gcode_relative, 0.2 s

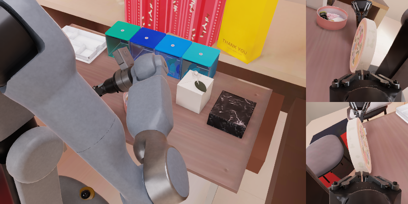R 269 12 106, -25 76 -60, 94 4 -34, 5. L 263 242 110, -18 -78 -60, -94 -4 33, 6. Camera -146 -555 782, 57 39 -73, 56 -83 0

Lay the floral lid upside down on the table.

T1 G91 G1 X0.8 Y4.2 Z-9.9 A0.0 B7.5 C0.1 S5.3
T2 G91 G1 X-0.5 Y4.5 Z-10.9 A-0.1 B7.2 C-0.1 S5.0
